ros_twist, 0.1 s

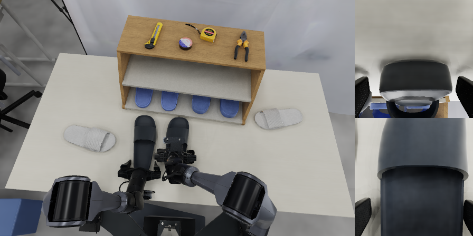R 239 0 28, 51 2 -86, 4 -100 0, 99. L 176 132 21, 71 4 -71, -5 100 0, 98. Camera 2 -4 893, 42 1 -91, 8 -100 3

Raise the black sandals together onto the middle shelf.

right_twist: {linear: {x: 0.000, y: 0.001, z: 0.006}, angular: {x: 0.00, y: 0.00, z: 0.00}}
right_gripper: {position: 0.099}
left_twist: {linear: {x: 0.000, y: 0.000, z: 0.000}, angular: {x: 0.00, y: 0.00, z: 0.00}}
left_gripper: {position: 0.099}
